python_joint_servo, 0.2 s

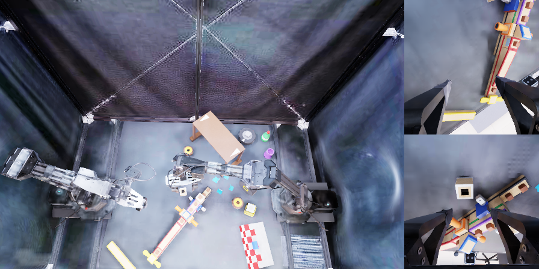R joints -10 39 -33 13 89 72, 29 46 92, -24 -6 -97, 14 -99 2, 57. L joints -14 -35 41 4 63 -85, -50 227 188, -2 -35 -94, -35 -88 33, 57. Camera -228 6 1245, 42 -3 -91, 1 -100 3
right.servo_j([-0.167, 0.689, -0.573, 0.234, 1.547, 1.258])
right.gripper.move(0.057)
left.servo_j([-0.245, -0.614, 0.721, 0.075, 1.108, -1.490])
left.gripper.move(0.057)

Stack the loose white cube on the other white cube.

right.servo_j([-0.199, 0.775, -0.667, 0.258, 1.559, 1.199])
right.gripper.move(0.058)
left.servo_j([-0.201, -0.811, 0.847, 0.014, 1.114, -1.496])
left.gripper.move(0.058)
